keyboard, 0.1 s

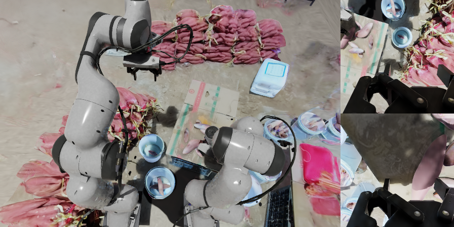R 334 1148 486, 29 93 21, -78 11 62, 89. L -102 629 584, 0 100 -8, -100 0 4, 89. Camera 1547, 2 84 54, 100 -2 0

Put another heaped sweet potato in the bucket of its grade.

R> a7 w2 i1 e1 x1
